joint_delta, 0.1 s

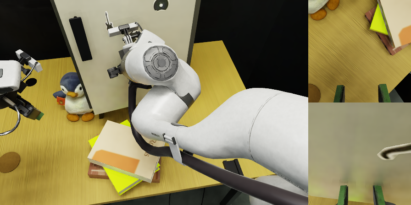R joints -15 -25 55 -139 0 167 31, 473 61 375, 69 21 -70, 29 -96 0, 32. L joints -13 -52 19 -150 3 113 46, 345 331 374, 21 -21 -96, -71 -71 -1, 41. Camera -99 61 954, 58 -10 -81, -16 -99 0

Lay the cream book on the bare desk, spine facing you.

R453508542522482493529499 L487514504512503485529492
